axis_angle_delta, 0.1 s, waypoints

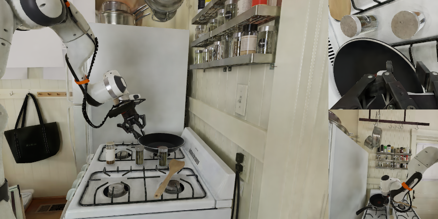R 591 145 130, 31 -31 -90, -59 68 -44, 40. Camera 76 -650 438, 64 75 -18, 77 -64 3

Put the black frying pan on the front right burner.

position: 1.8 6.1 -0.3; rotation: -0.81 -0.59 0.02 7.7
